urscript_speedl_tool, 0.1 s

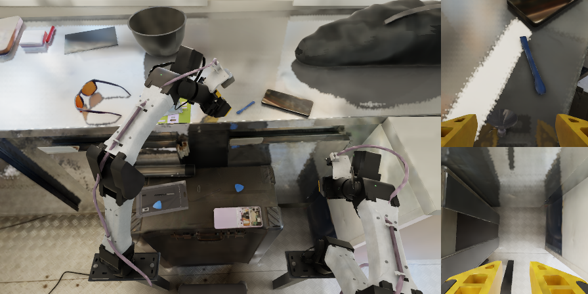R 354 727 345, -3 86 50, 100 0 5, 20. L 9 570 561, 67 66 34, 48 -3 -88, 60. Camera 859, 0 83 56, 100 -1 0

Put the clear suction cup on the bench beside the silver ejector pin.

speedl(in_tool([0.000, 0.000, 0.000, 0.00, 0.00, 0.00]), a=5) # right
rq_move(200) # right
speedl(in_tool([-0.023, -0.013, 0.049, -0.06, -0.04, 0.00]), a=5) # left
rq_move(95) # left
